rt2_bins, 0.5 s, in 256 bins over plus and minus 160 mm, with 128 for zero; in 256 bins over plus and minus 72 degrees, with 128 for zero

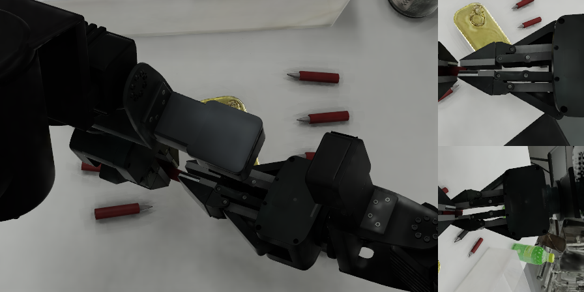R 412 41 106, 47 77 -42, 86 -52 1, 5. L 432 77 91, -6 -36 -93, -87 47 -13, 11. Camera 179 175 856, 33 -19 -93, -8 -98 17

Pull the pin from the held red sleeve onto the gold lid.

0 121 117 133 128 128 128 255 128 128 128 128 128 128 255
